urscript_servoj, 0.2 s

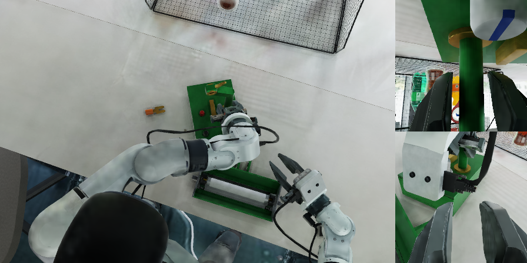R joints -11 -71 30 12 65 -29 50, 286 -186 106, 54 82 -20, 84 -54 7, 22. L joints -97 -12 -96 57 37 15 -79, 383 -43 77, 62 37 -69, -52 86 -1, 26. Camera 83 -81 889, 26 10 -96, 33 -95 -1
servoj([-0.1876, -1.2356, 0.5312, 0.2157, 1.1363, -0.5026, 0.8716]) # right
rq_move(187) # right
servoj([-1.6880, -0.2043, -1.6685, 0.9955, 0.6460, 0.2701, -1.3764]) # left
rq_move(174) # left

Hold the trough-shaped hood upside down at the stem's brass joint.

servoj([-0.0014, -1.4132, 0.5216, 0.0550, 0.8911, -0.6730, 0.7483]) # right
rq_move(190) # right
servoj([-1.6880, -0.1986, -1.6753, 0.9697, 0.6518, 0.2775, -1.3751]) # left
rq_move(172) # left
